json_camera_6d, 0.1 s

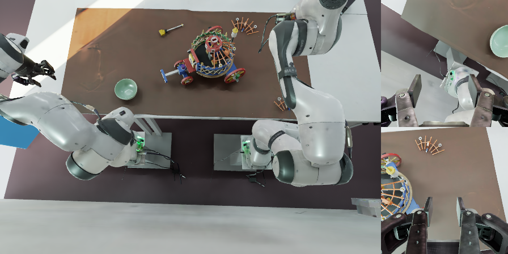R 400 -422 814, 11 -27 96, 99 13 -8, 37. L -627 -199 853, 1 24 97, 88 -47 11, 66. Camera 1142, 0 -25 -97
{"right": {"position": [0.400, -0.422, 0.814], "rotation": [0.098, -0.954, -0.283, 0.989, 0.125, -0.078], "gripper": 0.037}, "left": {"position": [-0.627, -0.199, 0.853], "rotation": [-0.479, -0.851, 0.216, 0.878, -0.467, 0.109], "gripper": 0.066}}

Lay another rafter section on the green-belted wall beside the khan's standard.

{"right": {"position": [0.399, -0.460, 0.831], "rotation": [0.199, -0.926, -0.319, 0.967, 0.238, -0.087], "gripper": 0.036}, "left": {"position": [-0.627, -0.199, 0.853], "rotation": [-0.479, -0.851, 0.216, 0.878, -0.467, 0.108], "gripper": 0.066}}
